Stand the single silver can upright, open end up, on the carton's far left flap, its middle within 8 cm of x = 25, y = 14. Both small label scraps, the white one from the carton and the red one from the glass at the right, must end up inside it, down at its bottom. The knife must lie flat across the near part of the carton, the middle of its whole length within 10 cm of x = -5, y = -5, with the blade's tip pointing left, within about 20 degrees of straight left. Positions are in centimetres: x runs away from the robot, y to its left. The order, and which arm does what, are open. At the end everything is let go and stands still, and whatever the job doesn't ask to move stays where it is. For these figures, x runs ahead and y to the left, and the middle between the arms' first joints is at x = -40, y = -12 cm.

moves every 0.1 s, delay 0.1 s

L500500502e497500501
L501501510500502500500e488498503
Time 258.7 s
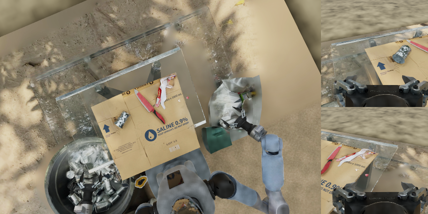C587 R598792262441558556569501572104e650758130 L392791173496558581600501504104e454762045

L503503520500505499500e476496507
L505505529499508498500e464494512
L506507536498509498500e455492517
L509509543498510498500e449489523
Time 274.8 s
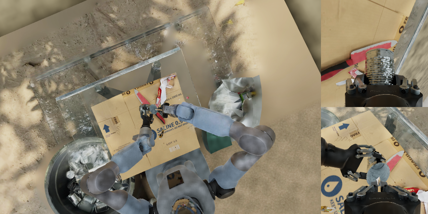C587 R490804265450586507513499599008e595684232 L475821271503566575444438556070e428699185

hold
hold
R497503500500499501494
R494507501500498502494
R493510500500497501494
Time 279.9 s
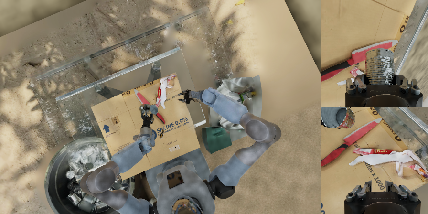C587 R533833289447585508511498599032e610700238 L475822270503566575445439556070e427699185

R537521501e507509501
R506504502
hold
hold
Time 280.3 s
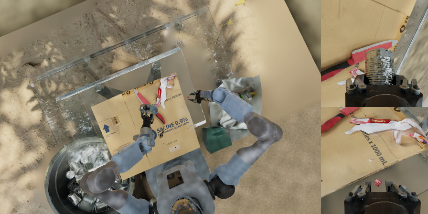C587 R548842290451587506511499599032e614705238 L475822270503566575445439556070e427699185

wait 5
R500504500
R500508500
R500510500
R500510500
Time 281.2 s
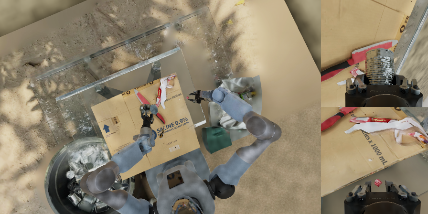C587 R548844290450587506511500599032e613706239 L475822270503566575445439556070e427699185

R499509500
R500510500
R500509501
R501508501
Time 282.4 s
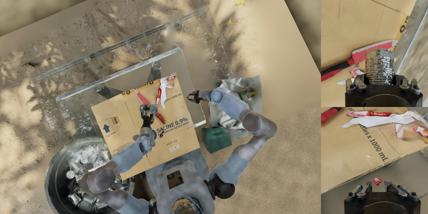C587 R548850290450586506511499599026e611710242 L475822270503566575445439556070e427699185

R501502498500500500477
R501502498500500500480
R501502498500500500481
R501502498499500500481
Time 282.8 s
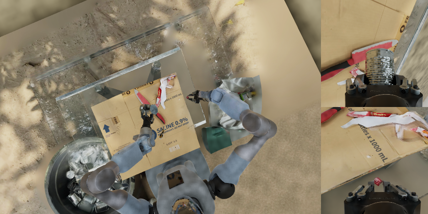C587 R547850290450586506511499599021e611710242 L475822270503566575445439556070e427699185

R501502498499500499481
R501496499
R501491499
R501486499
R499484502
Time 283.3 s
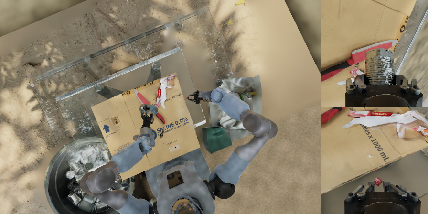C587 R548849289451587505511500599021e612709241 L475822270503566575445439556070e427699185

R500484502
R500484502
R499484502
R499484502
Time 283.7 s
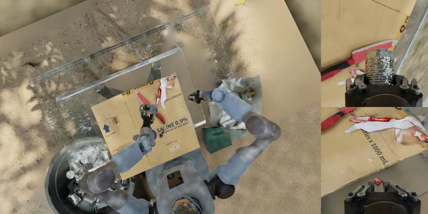C587 R548843289451587505511500599021e613705239 L475822270503566575445439556070e427699185

R499490502
R500495502
R500498501
R500498502
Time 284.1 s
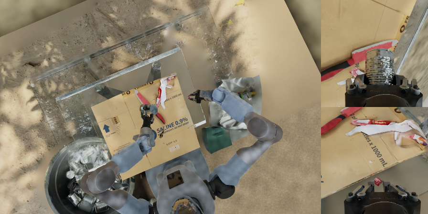C587 R548841289451587505511500599021e613704238 L475822270503566575445439556070e427699185

R499497502
R499497502
R500498502
hold
hold
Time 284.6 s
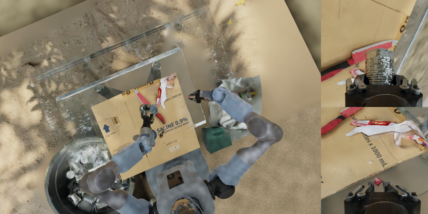C587 R548840290451587506511500599021e613703238 L475822270503566575445439556070e427699185

R483490503501501502490e498496499
R440465503503503504490e488486499
R393437491503502506490e475473498
R369421464501498505490e466465495
R383427437499496501490e465464491
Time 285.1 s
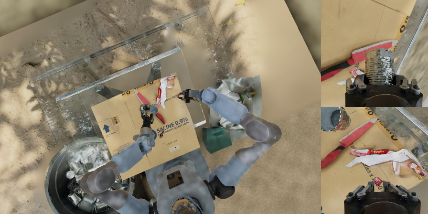C587 R520824289447584510517498599021e607697237 L475822270503566575445439556070e427699185

R414445426499493498490e470469489
R452469442499493497490e481480492
R482489473500497499490e492492496
R497498494
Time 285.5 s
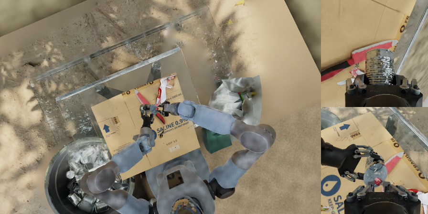C587 R490804266448585506511500599021e597686234 L475822270503566575445439556070e427699185

hold
hold
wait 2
R496505500500499500490
R493509501
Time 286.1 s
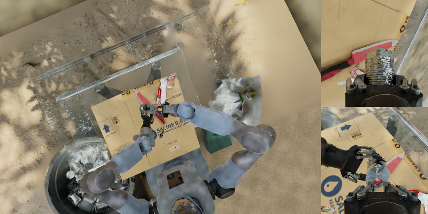C587 R490804265448585506510499599021e596686234 L475822270503566575445439556070e427700185

R492512501
R491511501500499500490
R491511500
R491511500
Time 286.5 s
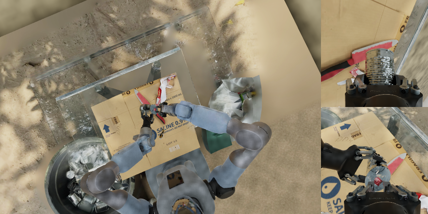C587 R487808266448585506509499600021e593688236 L475822270503566575445439556070e427700185

R491511500
R491511500
R491511500
R491511500
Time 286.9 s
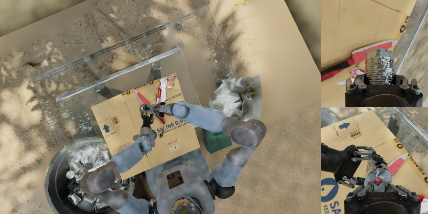C587 R484813266448585506509499600021e589690239 L475822270503566575445439556070e427700185

R491511500
R491511501
R494507500500499500514
R497503500500499500507
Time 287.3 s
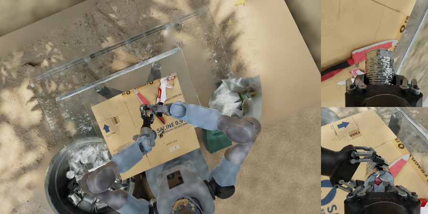C587 R481817266448585505509499600021e585692241 L475822270503566575445439556070e427700185

hold
R498501499
R498501499
hold
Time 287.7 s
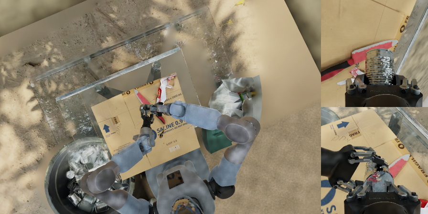C587 R481817267448585505509499600027e585692241 L475822270503566575445439556070e427700185

R503496499
R506492499
R509488500
R510489500
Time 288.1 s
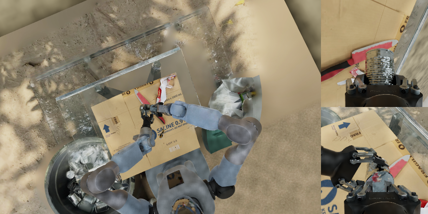C587 R481815266448585505508499600027e586691240 L475822270503566575445439556070e427700185

R510490499
R509490499
R510490499
R510489500
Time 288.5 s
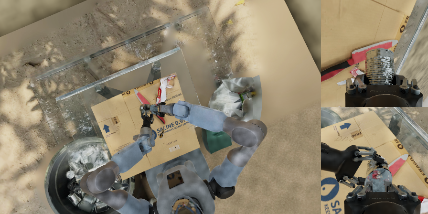C587 R485811266448585505508499600027e590689238 L475822270503566575445439556070e427700185

R510490499500501500506
R509489499500501500506
R509490499500500500522
R509489500500500500519
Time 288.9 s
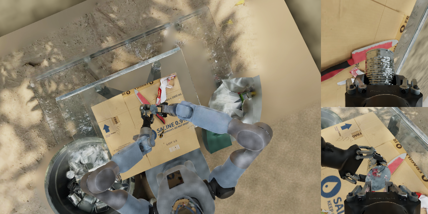C587 R488807265447585505509499600034e595687235 L475822270503566575445439556070e427700185

R507494500500500500513
R503498500
hold
hold
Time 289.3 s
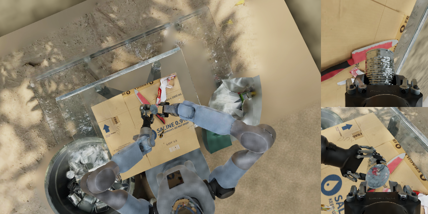C587 R490805265447585505508499600050e597686234 L475822270503566575445439556070e426700184

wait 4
L501500502500499497490e495504498
L504501508500495490490e481517494
L502501516501490480490e464536487
L492500523503485473490e451552476
L469500527504480470490e447563464
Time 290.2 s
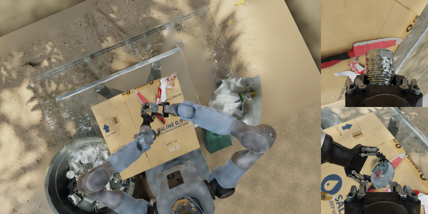C587 R490805265447585505508499600050e597686234 L476822274509564577429450549070e417710180

L442502526505475469490e449568451
L411506520505471472490e455566439
L388513506505469476490e465559431
L375516491505470482490e475547430
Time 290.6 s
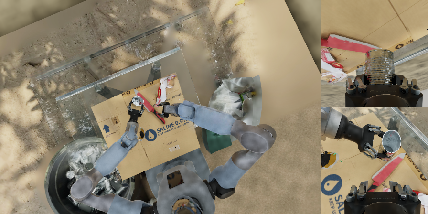C587 R490805265447585505508499600050e597686234 L450822283505554584403484516070e398734160

L380517477504473488490e485534435
L401514473503479493490e492521449
L440509480502488496490e497511469
L475504491501495499490e499504488
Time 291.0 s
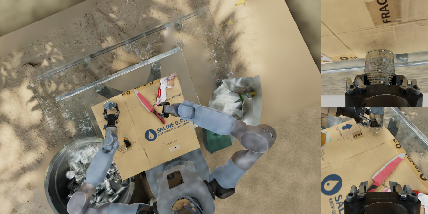C587 R490805265447585505508499600050e597686234 L406828275484551585402499482070e392747137

L496500499
hold
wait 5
R497501500500501501500e498500501
R489504500499504502500e493502504
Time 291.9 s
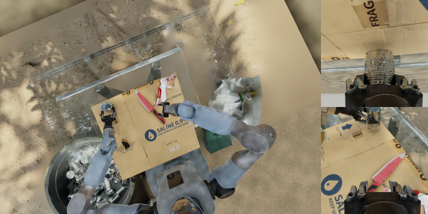C587 R490804265447585505509499600050e597686234 L403828274482550585402500480070e391748134

R480509500499509503500e485504508
R474515499499513504500e478506511
R474522496498516504500e473509513
R480530495497519502500e469512515
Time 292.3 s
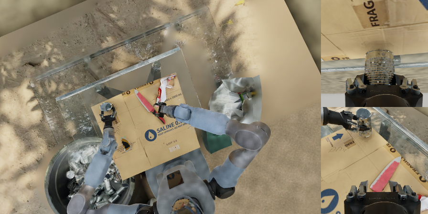C587 R482808267444581514525501597050e591688237 L403828274482550585402500480070e391748134

R489536493496521498500e467515515
R500540491495523495500e468516515
R509542487495523493500e469517513
R518542483495520491500e471517511
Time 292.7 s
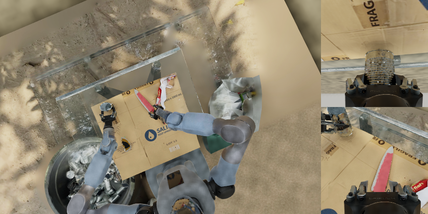C587 R480822267453584528556504583050e579693242 L403828274482550585402500480070e391748134

R522537480496517490500e476516509
R521528483497513492500e482513507
R512517485498507495500e488508504
R505507493499502497500e495504502
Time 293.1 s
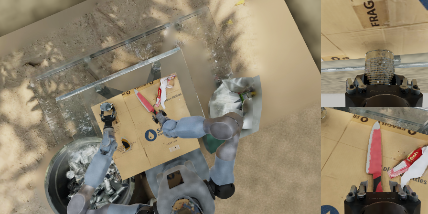C587 R488835261471590533574500567050e570698246 L403828274482550585402500480070e391748134

R499502496
hold
hold
hold
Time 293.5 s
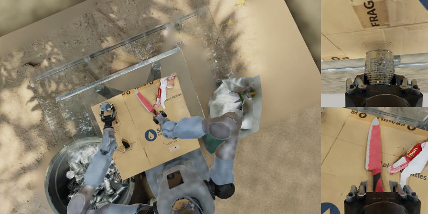C587 R489836260472591532575499567050e569700246 L403828274482550585402500480070e391748134

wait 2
R499505501 L500504500
R497509503 L500507500
R496511504e508523511 L499510500
R497512504e512527513 L498511499e501492511
R497512503 L499512499e501489513
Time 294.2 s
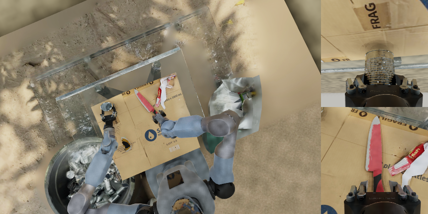C587 R487839261473591532574498567050e569704248 L403831274482550585402500480070e392748135

R496511503 L497510500
R496511504 L496507500
R496512503e504519507 L497507500
R498509503e508519507 L499507499e501494508
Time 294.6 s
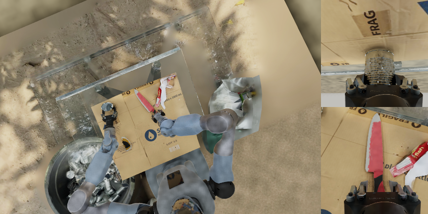C587 R486844262473591532574499567050e569710251 L403834274482550585402500480070e392746139

R500506501 L499506499e501492508
R499502501500501501460 L498504499499500500534
R500501501500501501460 L498504498499500500534
R500500501500500500461 L498503499499500500528
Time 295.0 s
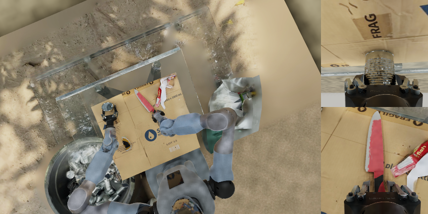C587 R486846262473591532575499566032e571715252 L403835274482550585402500480084e392745141

R500500501500500500478 L498501499500500500510
R500500501500500500478
R500500501500500500478
R500500500
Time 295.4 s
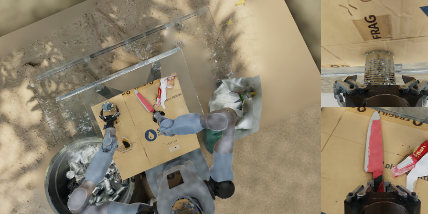C587 R486846262473591532575499566023e571715252 L403836274483550585402500480103e392745141

hold
R500497500 L500498495
R500494500 L502495491
R500492500 L504492489
R499491500e509502501 L505491490
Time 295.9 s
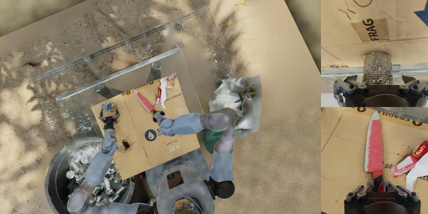C587 R486845262473591532575499566023e571714252 L403835271482550585402500479103e392744138

R500492500e510503501 L504491490
R499494499 L504491491e499491492
R500496498 L503493494e500492496
R500495500 L502493496
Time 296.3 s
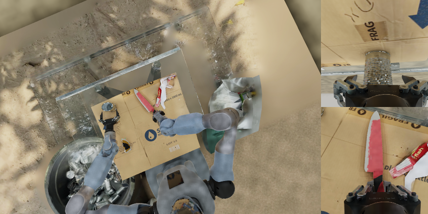C587 R486843262473591532575499566023e574715252 L404832268482550585402500480103e391742134

R500494500 L502492495
R499493500e508503501 L502492495
R499494500e509505501 L503492496
R499496499 L502493496
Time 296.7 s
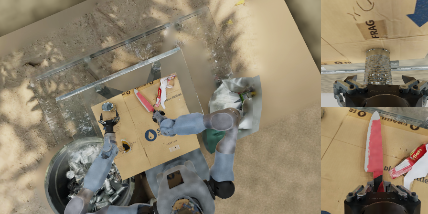C587 R486841263473591532575499566023e575715252 L404829266482550585402500480103e391740132

R500496499 L502493497
R500496499 L502494497
R500495500 L502494498
R499495500 L502494498
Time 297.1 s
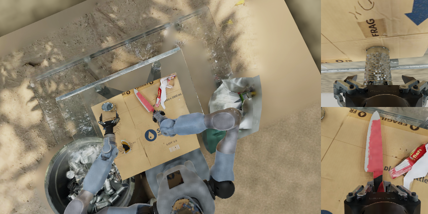C587 R486840262473591532575499566023e577715253 L405827264482550585402500480103e391739130

R499495500e506504501 L501494498
R500496500e507505501 L501494497
R500498499 L502494498
R500498498 L502496499
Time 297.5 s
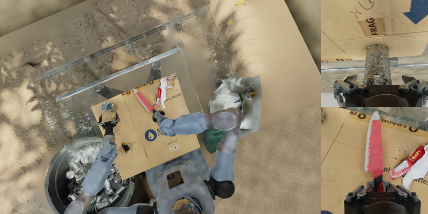C587 R486839263473591532575499566023e578716253 L405825263482550585402500480103e391739128

R499497499 L502496499
R500497499 L501495498
R500496500 L502494498
R500495500e506504501 L502494498
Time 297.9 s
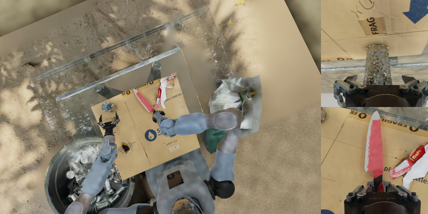C587 R486839262473591532575499566023e579716253 L405824262482550585402500480103e391738127

R499495501e506505501 L502494498
R499497499 L501495498
L501496499
L501498500
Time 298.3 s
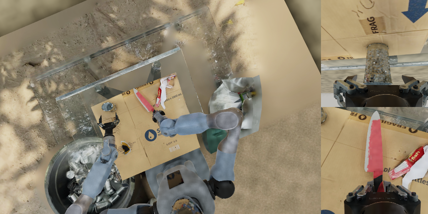C587 R486837262473591532575499566023e580717253 L405823261483550585402500480103e391738125

L501498501
L501498501
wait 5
R500500494500493500490
R500501488500485500490
R502502491500490500490
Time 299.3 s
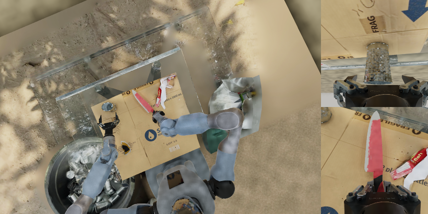C587 R485837261470591530570499572023e581717253 L405822262482550585402500480103e391738125

R503502491500490500490
R501502488500485500490
R503502491500491499490
R502502491500490500490
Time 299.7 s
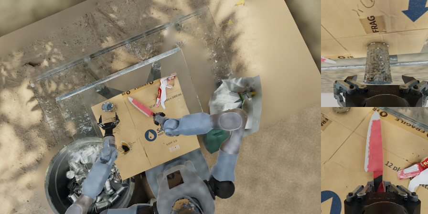C587 R485837256465591524556499583023e584715252 L405822262482550585402500480103e391738125

R501502487500485500490
R504502492500491499490
R502501491500490500490
R501501488500485500490
